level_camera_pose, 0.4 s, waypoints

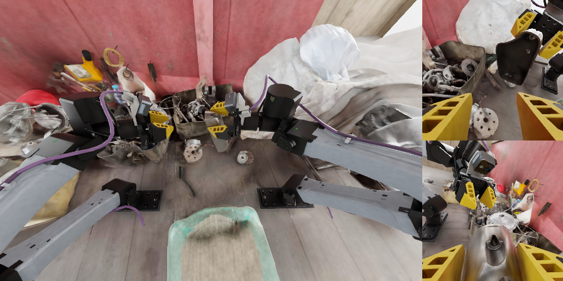R 3 293 269, -98 10 16, 13 -29 95, 55. L -146 314 273, 86 28 44, 48 -13 -87, 48. Camera 618, -1 84 54, 100 1 0
R501573317402510516513471595055 L463579318586528544548487413048

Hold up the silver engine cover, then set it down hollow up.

R504559317401484505511458590014 L477576313597505524524502403047
